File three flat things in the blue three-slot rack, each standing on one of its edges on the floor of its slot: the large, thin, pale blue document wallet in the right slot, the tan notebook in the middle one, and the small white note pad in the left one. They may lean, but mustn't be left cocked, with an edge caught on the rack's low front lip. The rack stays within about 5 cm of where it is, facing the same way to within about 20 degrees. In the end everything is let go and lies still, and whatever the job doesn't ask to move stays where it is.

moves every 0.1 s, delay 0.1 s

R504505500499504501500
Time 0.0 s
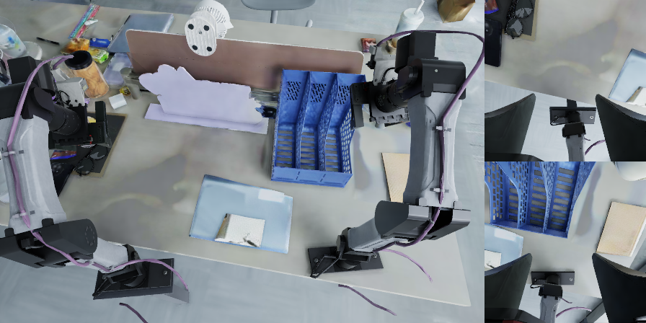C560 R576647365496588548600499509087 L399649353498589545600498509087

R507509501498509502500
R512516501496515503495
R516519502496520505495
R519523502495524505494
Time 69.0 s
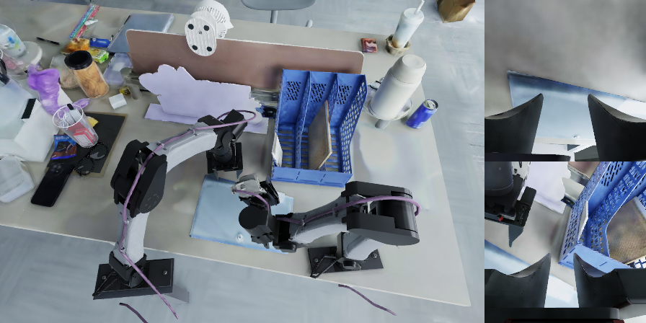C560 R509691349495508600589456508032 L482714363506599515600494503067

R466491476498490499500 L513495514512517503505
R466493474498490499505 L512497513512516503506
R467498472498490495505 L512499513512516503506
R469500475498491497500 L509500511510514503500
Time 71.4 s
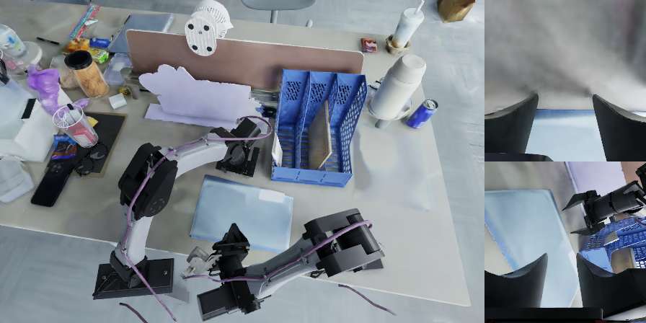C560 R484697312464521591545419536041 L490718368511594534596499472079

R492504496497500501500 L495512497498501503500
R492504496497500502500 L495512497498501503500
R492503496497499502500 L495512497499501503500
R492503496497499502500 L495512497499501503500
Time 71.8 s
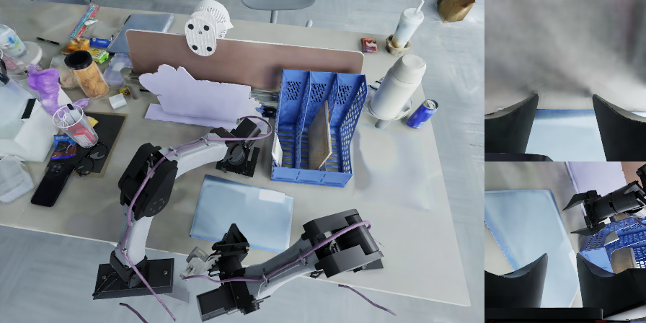C560 R484697312464521591545419536041 L490718368511594534596499472079

R493503496497499501500 L495512497498501503500
R494503497 L495512497498501503500
R494503497 L495512497498501503500
R494503497 L495512497498501503500
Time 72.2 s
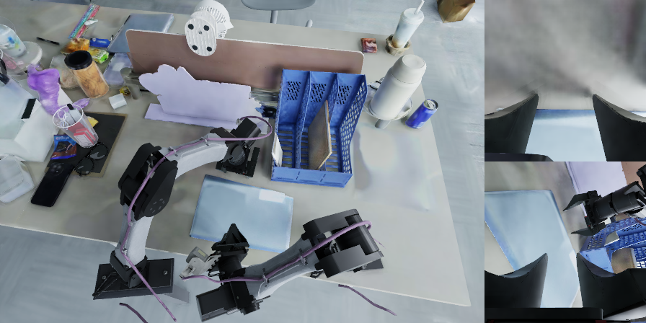C560 R484697312464521591546419537041 L490718368511594534596499472079

R494503497 L495512497499501503500
R494503497 L495512497498501503500
R495503497 L495512497498501503500
R496502498 L495512497498501503500
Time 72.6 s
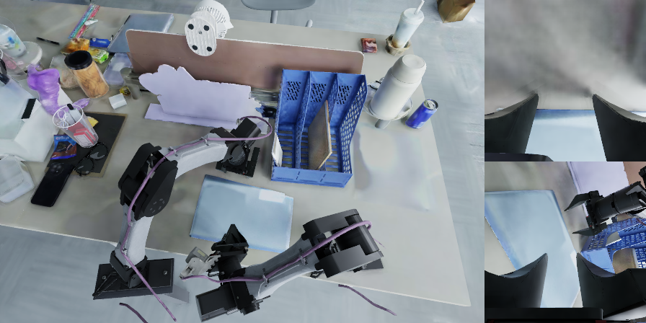C560 R483697311464522591545419538041 L490718368511594534596499472079

R496501498 L495512497498501503500
R497501498 L495511497499501503500
R497501498 L495512497499501503500
R497501499 L495512497498501503500
R497501499 L495512497498501503500
R498501499 L495512497498501503500
R498501499 L495512497498501503500
R498501499 L495512497498501503500
R498501499 L495511497498501503500
R498501499 L495511497498501503500
R498500499 L494510495498501503500
R498500499 L494508492498501503500
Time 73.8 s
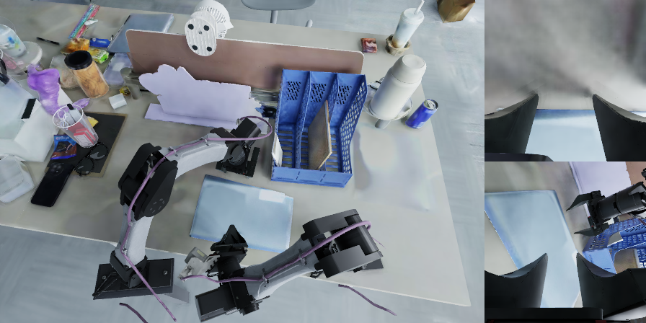C560 R483698311463523590545420539041 L490718368511594534596499472079

L492505488498501503500
L490503484497501503500
L488501479497500503505
L487500476496499503505
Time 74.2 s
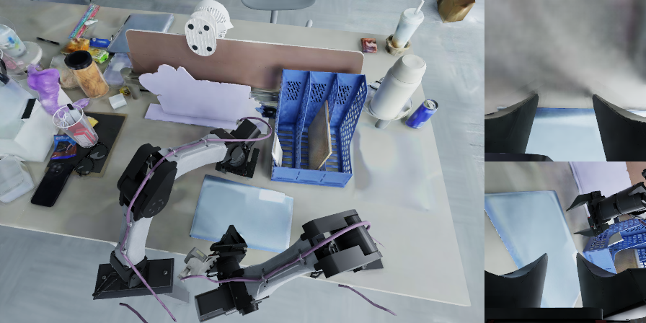C560 R482698311463523590546420539041 L489718367510594534596500472080

L485499473497497502500
L485499472498496502500
L484499472499495502500
L485499475499494501500
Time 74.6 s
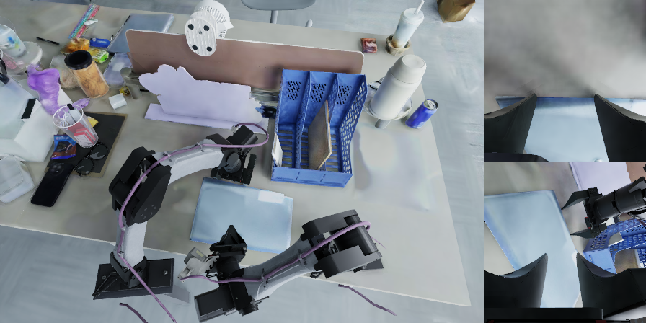C560 R482698311463523590546420539041 L486719360508595531597500475083

L485499476500494501500
L485499476500493501500
R497503489499498497505 L485499475500493502500
R494506479499495493505 L486498475500493501500
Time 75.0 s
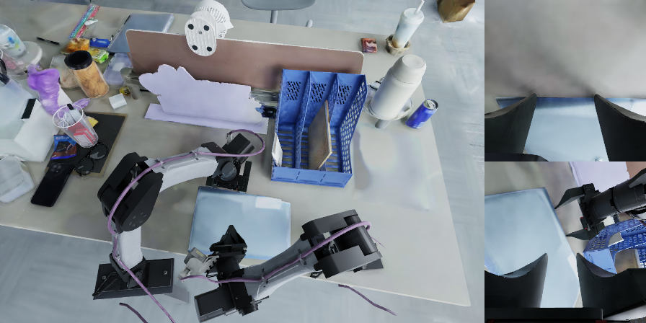C560 R482698310463523590545420539042 L482719353506595531598500480083

R491509467497493491509 L487498477501493501500
R491510461496493489506 L487498478501494501500
R491509466495495492500 L489498483501495501500
R491509465495496493507 L490498484501495501500
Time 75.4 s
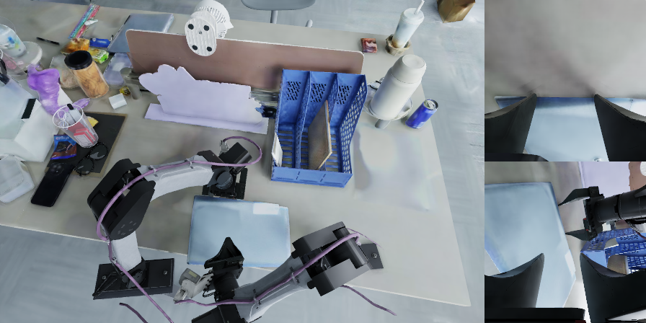C560 R480699300459528587529414541051 L480719346505595531599500486083

R492508464496496491507 L490498484501495501500
R491509461496496491500 L490498483501495501500
R492514461497497489500 L490498482501495501500
R492518462498498487500 L489498482501495502500
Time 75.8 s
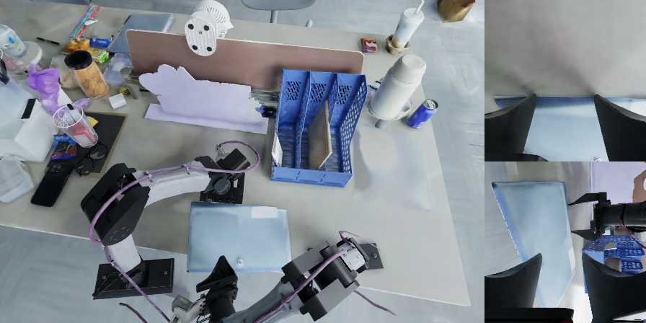C560 R477701287458535584514411544057 L478719342503595531600500491083

R492521467498499488500 L490498483501495502500
R494529471500499488505 L490498484501495501500
R495533476502500487505 L490498485501495501500
R497533481503500488500 L490498486501496501500
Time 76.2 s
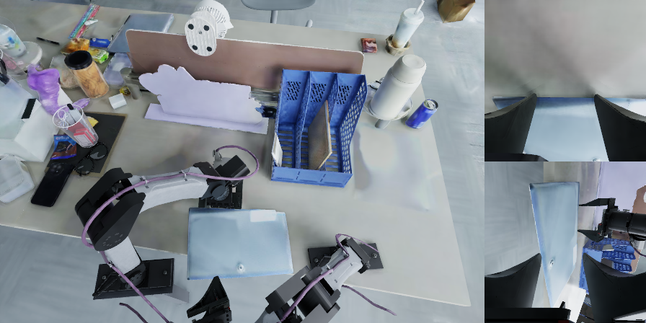C560 R475707275462539584499409542061 L477719337502595532600500495083

R497534493506501490500 L492498490501497501500
R497532503509501492500 L492498492
R495524519510501496500 L493495496
R493515532511500500500 L494493499
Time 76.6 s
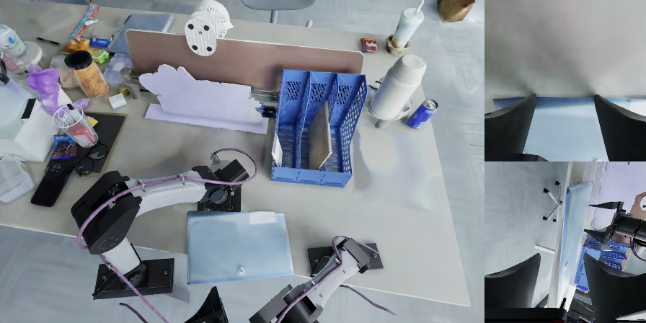C560 R474719272466537587488407535062 L476719335501595532600500497083

R490503541510500502500 L496481504
R491498548510500500500 L497469508
R494493542508499498500 L498458517
R496485533506498497500 L499449526505499495500
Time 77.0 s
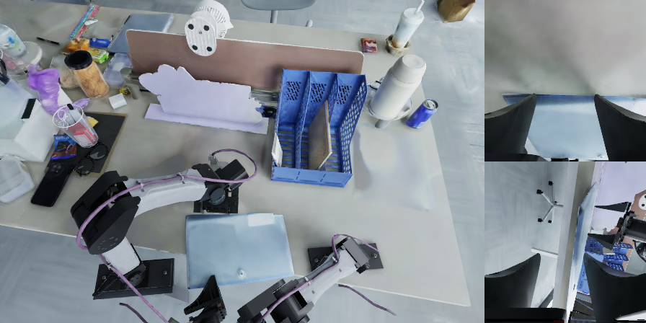C560 R471726282466530589492405529062 L473716334496596528600505497083

R496477523504498498500 L498453525505500495500
R497477516503499498500 L491458526505501495500
R498479513503499498500 L483463528504501495500
R498483513 L476463530504501496500
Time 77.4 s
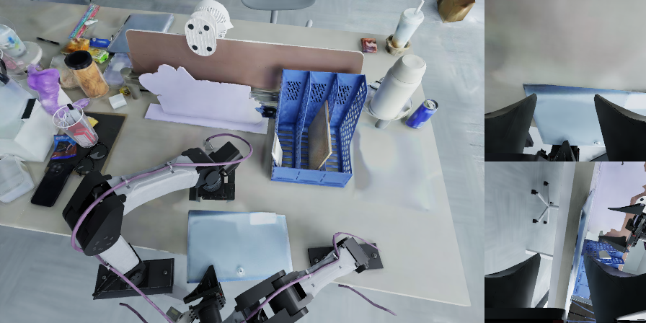C560 R470725288466528590490404526062 L470706340496596529600504500083

R499482512 L485469523504502496500
R499481510 L484469521505503496500
R499481507 L479469521504503496500
R499482507 L471465526505502496500
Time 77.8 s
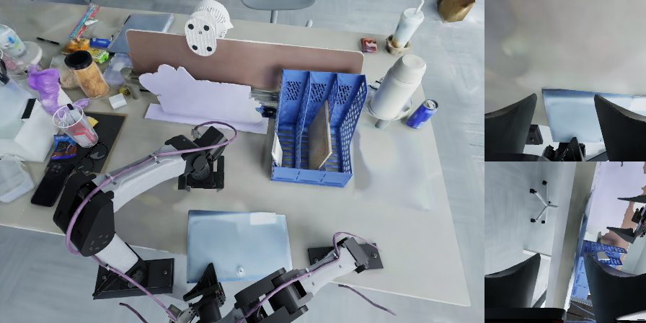C560 R470725289466528590488404525062 L462701346496596529600503502083

R499483507 L480467522506502496500
R499483507 L479468518506503496500
R499483507 L475468517505503497500
R499483507 L467465520506502497500
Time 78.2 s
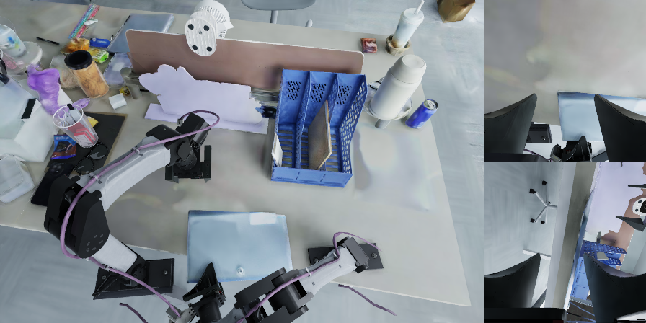C560 R470725289466528590487404525062 L453696352497596529600502503083

R499483507 L476468517507503497500
R499485505 L475467514507504497500
R500488504 L472467512506503498500
R500490504 L465464514507502498500
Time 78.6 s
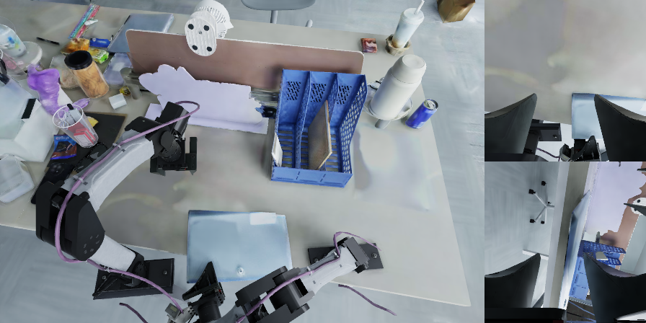C560 R469723290466528590488404525062 L443691355498595530600501504083

R500490504 L474468512508503498500
R500490504 L476470508508504499500
R500490504 L478472505507504499500
R500490504 L477472505507503499500
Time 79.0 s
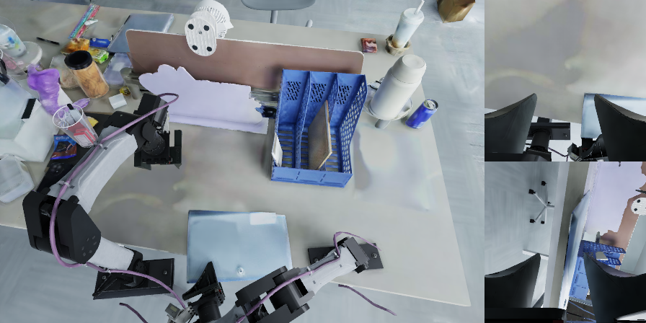C560 R469723290466528590488404525062 L434686358498595533600501505083

R500491503 L480472506507502499500
R500494502 L484474505507502499500
R500497501 L487476504507502499500
L489478503506502499500
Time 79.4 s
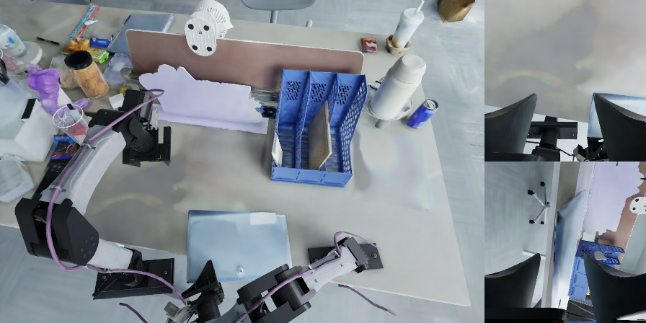C560 R469721290465527590490404525062 L427683359497594534600501505083

L490478503506502499500
L490478503507502499500
L491478502507502499500
L491478501506502500500
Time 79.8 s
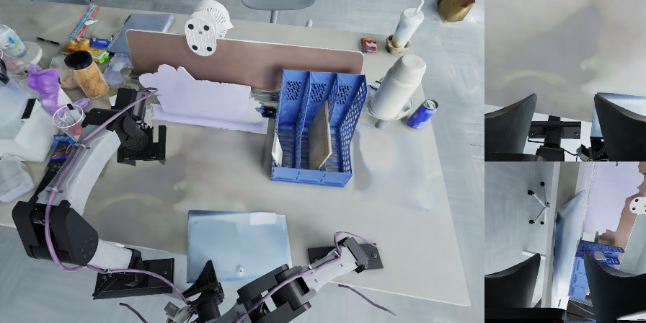C560 R469721290465527590490404525062 L424681359497594535600501504083

L493480501506501500500
L495481502506501499500
L497482502506501499500
L497482502506501499500
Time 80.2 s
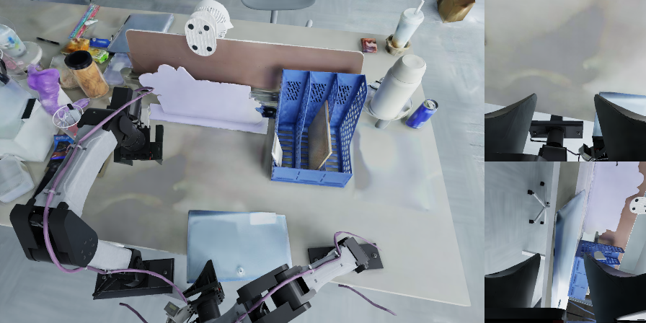C560 R469721291465527590489404525062 L423680358497594535600501504083

L498482502506501499500
L498482502506501499500
L498482502506501499500
L498482502506501499500
L498482502506501499500
L498482502506500499500
L498482502506500499500
L498485502505500499500
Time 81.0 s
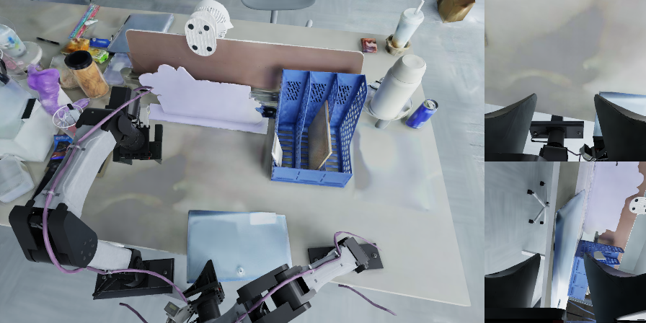C560 R469721291465527590489404525062 L423679359498593537600501503083

L498490501503500500500
L498491501
L499491501
L499491501503501499500
L499491501503501499500
L499491501
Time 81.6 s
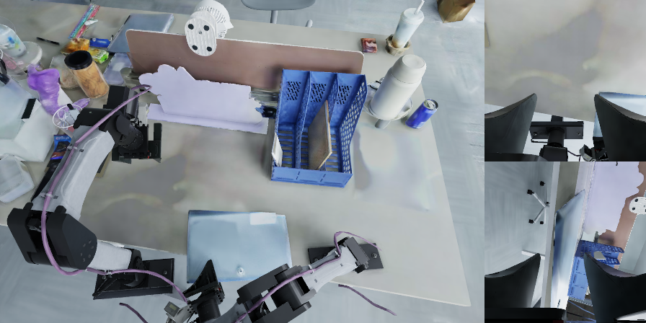C560 R469721291465527590489404525062 L422678359498593538600501503083

L499491501
L499491501
L499492501
L499494500
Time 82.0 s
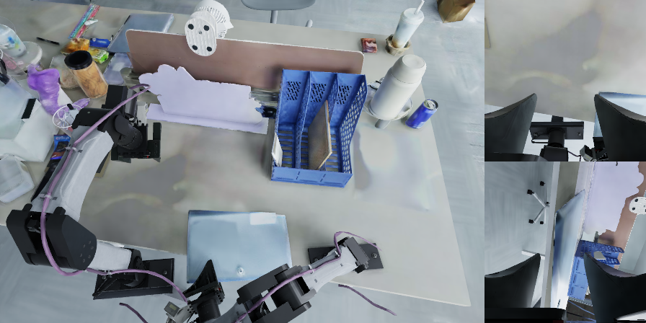C560 R469721291465527590489404525062 L422677359498592539600500503083

L500497500
hold
hold
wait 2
R500500500500500500460
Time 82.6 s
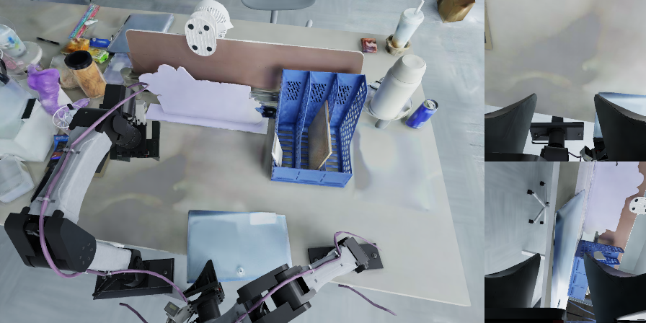C560 R469721291465527590489404525062 L422676359499592540600500503083

R500500500500500500460
R500500500500500500460
R500500501500500500477
R500502500499500500486
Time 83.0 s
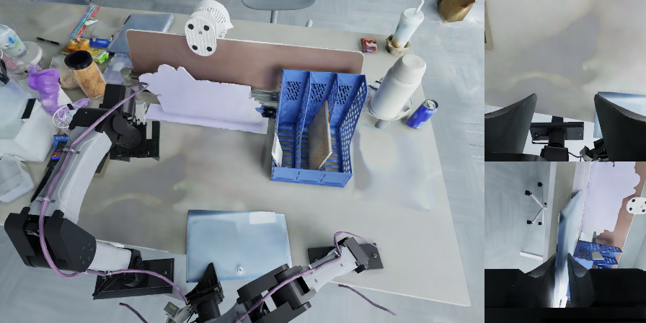C560 R468718291463523590491403521012 L422676359499592540600500503083

R506515498494502497492
R509524497492503494500
R509524497492503493500
R509524497492504493500
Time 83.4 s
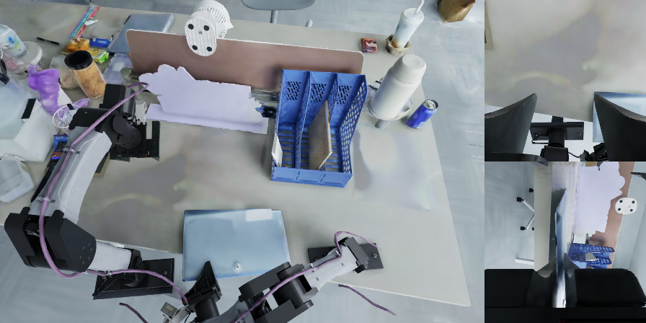C560 R467714291461518590494402517005 L422676359499592540600500503083

R509524497492503494496
R508524497492503494496
R508515497492503494496
R508505497492503494496
R507490499491504496496
R506477501490505497496
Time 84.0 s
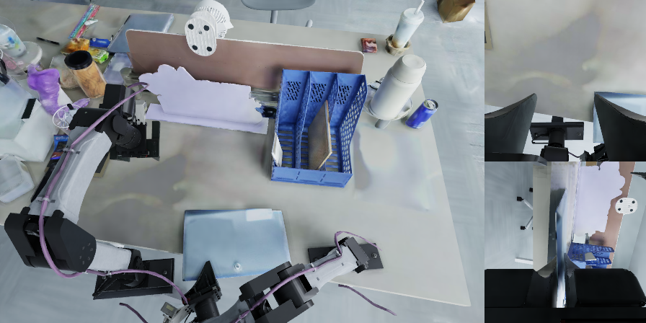C560 R467713292462519590493402518005 L422676359499592540600500503083

R502465509489506502496
R497456516489507508497
R495447527489508512497
R495442533490508514497
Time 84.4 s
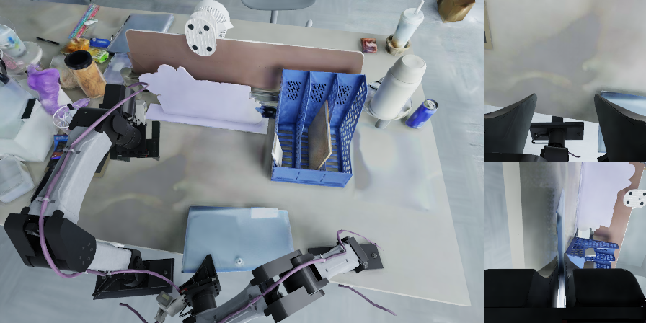C560 R469702295468528590498404529004 L422676359499592540600500503083

R498441536490508516497
R502443537491507515497
R506446536491506515497
R509448536492506514497
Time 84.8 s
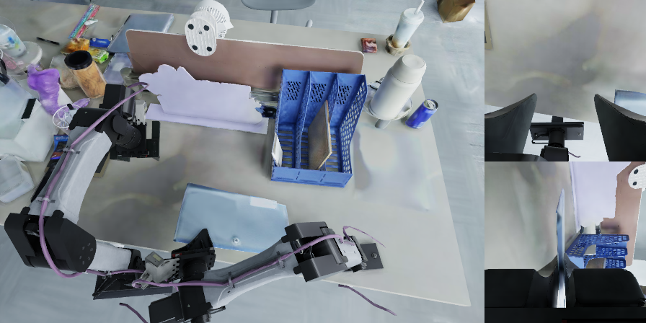C560 R468681308471534589523412541004 L422676359499592540600500503083

R513449535492505515497
R514450534492505516497
R517450533492504517497
R518451532493503518497
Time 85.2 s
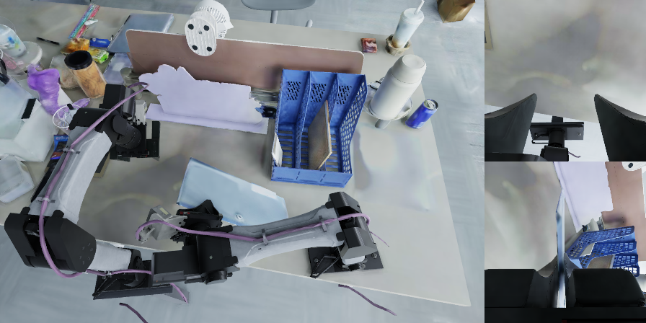C560 R472662321471537588545424547004 L422676359499592540600500503083

R510470519495501511497
R503489507498499503497
R494505499499497497497
R491510497499497496497
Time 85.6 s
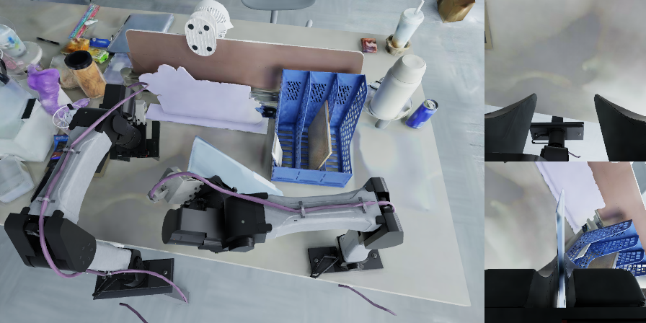C560 R477650329469537587558435549004 L422676359499592540600500503083

R492509497499498497497
R492508498
R492508498
R493507498
